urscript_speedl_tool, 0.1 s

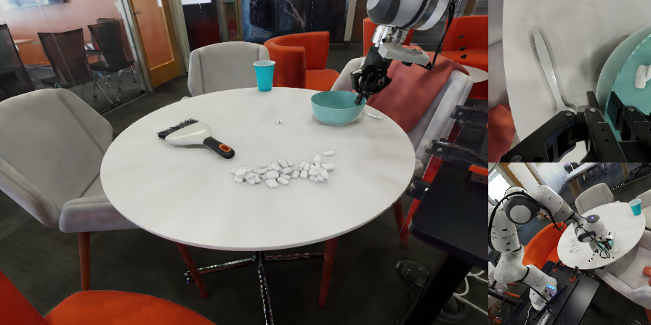R 362 317 804, -22 97 -2, -97 -22 -12, 16. Camera 371, -4 55 83, 100 7 0

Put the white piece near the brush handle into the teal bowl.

speedl(in_tool([0.002, -0.001, -0.024, 0.00, 0.00, 0.00]), a=5)
rq_move(139)
